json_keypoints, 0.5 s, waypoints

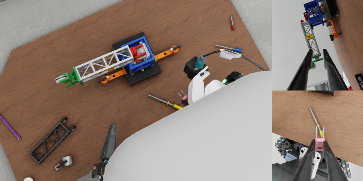R 197 -105 102, 34 33 -88, 23 -94 -27, 13. L 204 72 100, 80 -58 -15, 5 32 -95, 19. Camera 151 45 817, 15 -8 -99, -45 -89 0
{"right": {"points": [156.1, -145.0, 207.2, 192.8, -89.4, 106.0, 200.5, -120.2, 97.3]}, "left": {"points": [107.7, 140.9, 118.5, 205.1, 78.1, 82.0, 203.2, 65.7, 118.5]}}

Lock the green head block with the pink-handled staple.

{"right": {"points": [157.6, -102.7, 202.9, 197.3, -43.7, 105.7, 202.8, -61.7, 99.0]}, "left": {"points": [100.5, 134.8, 127.5, 185.8, 60.5, 83.0, 182.1, 45.2, 117.9]}}
